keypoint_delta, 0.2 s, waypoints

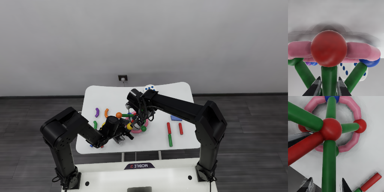R -11 780 361, -11 99 11, 71 0 71, 30. L -79 869 377, 56 61 56, -70 0 71, 17. Camera 925, 0 84 54, 100 1 0

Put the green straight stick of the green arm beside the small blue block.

R498509502504499503498499496 L500502499512500488488500511
